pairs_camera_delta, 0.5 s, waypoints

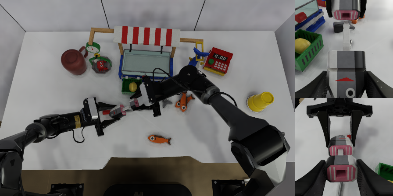R -43 19 673, -80 37 47, -28 -93 25, 37. L -123 58 721, 87 -13 48, 29 92 -27, 46. Camera 757, 0 -31 -95

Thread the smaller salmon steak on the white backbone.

R: position x=-8 y=+6 z=+10 rotation rx=-0.8 ry=+0.4 rz=+0.0 grip=-6 | L: position x=+0 y=+0 z=+0 rotation rx=+0.0 ry=+0.0 rz=+0.1 grip=-11
